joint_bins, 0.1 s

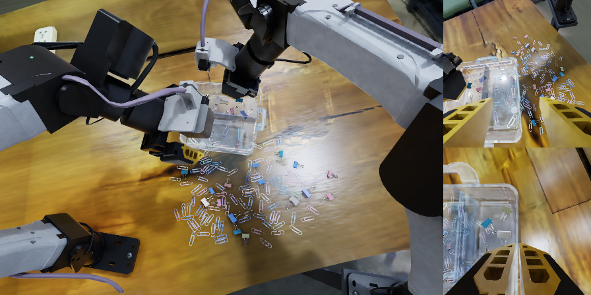R joints 39 132 119 -59 -23 -47, 365 65 110, -2 49 -87, 100 0 -2, 2. L joints -27 75 56 -44 37 60, 220 89 170, 5 -69 -72, -99 4 -12, 60. Camera 48 -1 563, 36 12 -92, 15 -99 -7

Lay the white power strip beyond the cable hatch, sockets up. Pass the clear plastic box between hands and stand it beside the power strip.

128 128 128 128 128 128 0 126 130 125 134 127 126 158
